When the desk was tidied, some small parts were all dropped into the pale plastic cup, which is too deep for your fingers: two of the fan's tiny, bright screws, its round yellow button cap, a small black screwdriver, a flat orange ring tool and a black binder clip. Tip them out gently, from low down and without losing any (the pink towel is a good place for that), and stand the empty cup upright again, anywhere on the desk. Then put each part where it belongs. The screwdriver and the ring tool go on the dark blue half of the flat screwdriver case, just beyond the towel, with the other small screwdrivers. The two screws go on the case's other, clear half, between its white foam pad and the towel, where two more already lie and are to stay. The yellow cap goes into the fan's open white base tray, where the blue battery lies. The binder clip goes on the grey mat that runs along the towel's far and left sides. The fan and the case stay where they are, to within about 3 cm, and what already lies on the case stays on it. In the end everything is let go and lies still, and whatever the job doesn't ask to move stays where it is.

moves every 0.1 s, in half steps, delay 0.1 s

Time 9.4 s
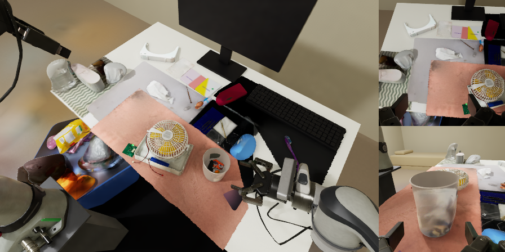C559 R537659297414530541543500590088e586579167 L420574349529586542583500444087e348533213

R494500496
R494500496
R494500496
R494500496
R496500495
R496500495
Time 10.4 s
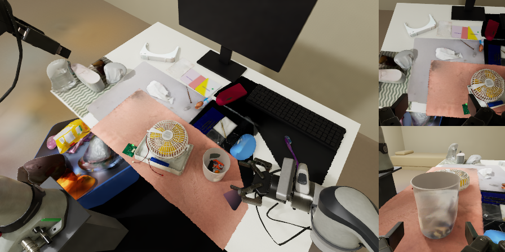C559 R537659297414530540542500591088e586579167 L420574349529586542583500444087e348533213

R504502498
R487504506
R473506513
R459508520
R450512529
R450514531
R452516530
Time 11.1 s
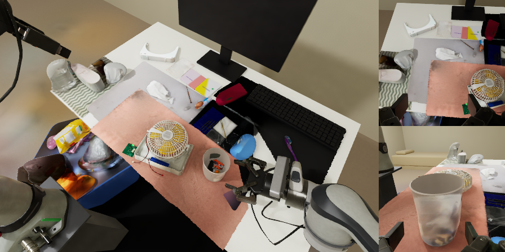C559 R532659298413531539541501591088e586579169 L420574349529586542583500444087e348533213

R457520530
R458522527
R458524527
R458526529e504526531
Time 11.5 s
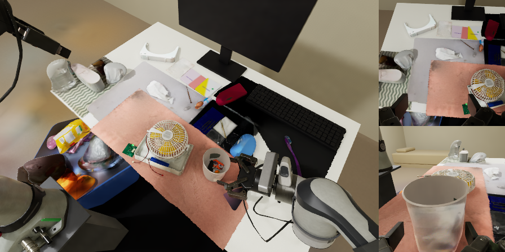C559 R525660301414533538541501591088e587579173 L420574349529586542583500444087e348533213

R457526530502504504500e502526532
R457524530503504505500
R467518525503504505500
R480514519503504505500
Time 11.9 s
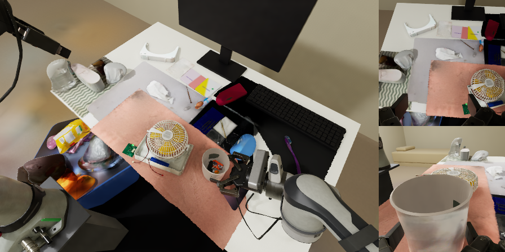C559 R520663304414534538540501592088e587580177 L420574349529586542583500444087e348533213

R491510513503504505500
R497508512503506505500
R499508512503506505479
R499506512503506505479
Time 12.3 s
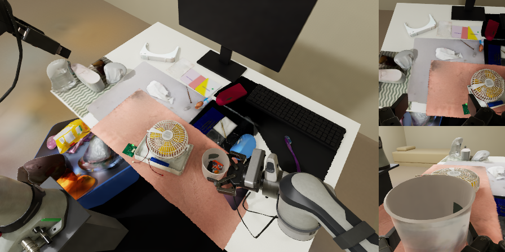C559 R518663304414534538540500592088e587581178 L420574349529586542583500444087e348533213

R496504511503504505479
R497504508503504505483
R499504507503502505483
R500504504504502503483
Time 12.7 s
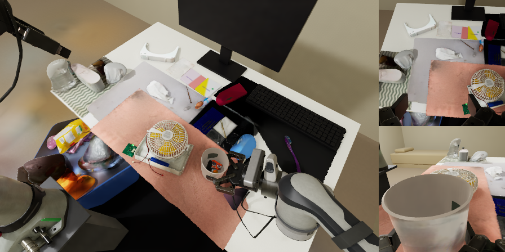C559 R518663305414532539541501591083e587582178 L420574349529586542583500444087e348533213

R503490501
R504474500e499474498
R506462499e497464495
R505448497
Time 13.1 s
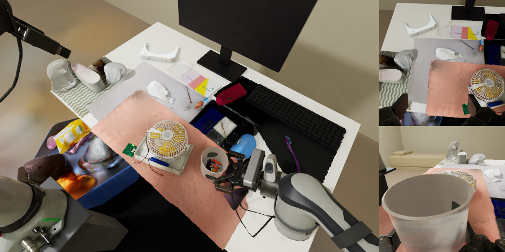C559 R517663306414530541543501590083e587583178 L420574349529586542583500444087e348533213

R504452494
R502458490
R499470485497496495490
R498474481496496495490
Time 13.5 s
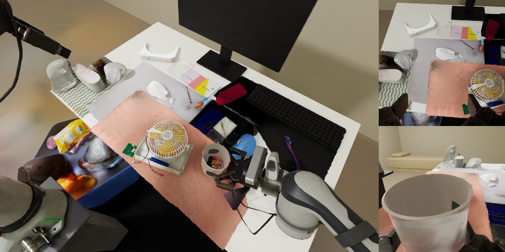C559 R518659308414528542544499590083e587582178 L420574349529586542583500444087e348533213

R499480480496496495490
R502488481495496494490
R506496486495496494490
R506500490494498496490
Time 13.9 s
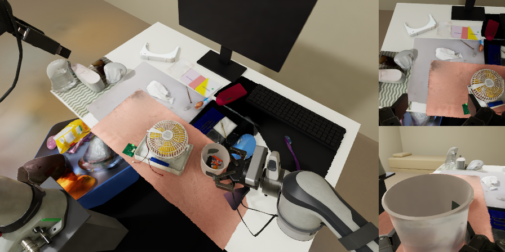C559 R517656307414528542543499590083e587580177 L420574349529586542583500444087e348533213

R505502497
hold
R499502507
R497502508
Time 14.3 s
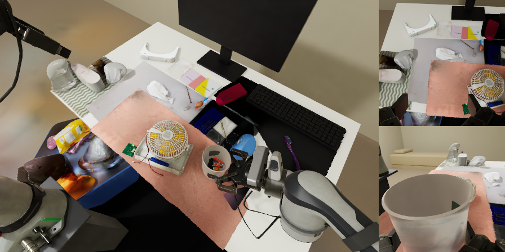C559 R518656305414532540542500591083e587576176 L420574349529586542583500444087e348533213

R497502508
R497502508
R497502508
R497502508
R499502507
R502502508
R502502508
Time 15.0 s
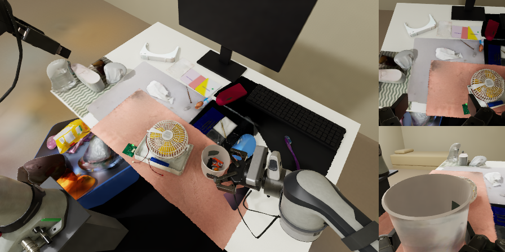C559 R518656305414532539542501591083e587576177 L420574349529586542583500444087e348533213

R503502507
R503502507
R501502506
R500500504
hold
